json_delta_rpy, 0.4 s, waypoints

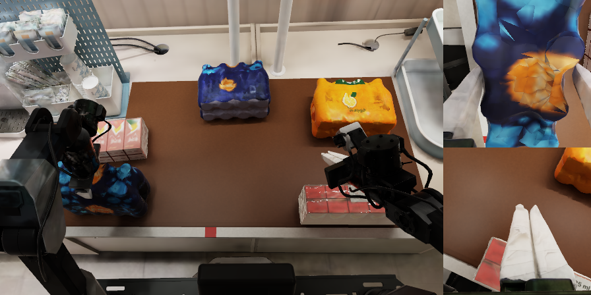R 310 -204 231, 71 29 -65, 38 -92 0, 0. L 292 357 187, 0 21 -98, 100 -2 0, 86. Camera -23 3 908, 47 4 -88, -1 -100 -6

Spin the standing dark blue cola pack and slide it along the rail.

{"right": {"position": {"x": 0.1, "y": -0.1, "z": -0.2}}, "left": {"position": {"x": -9.6, "y": 66.6, "z": 2.6}, "rotation": {"roll": 0.9, "pitch": -0.8, "yaw": 4.0}, "grip": 0.48}}
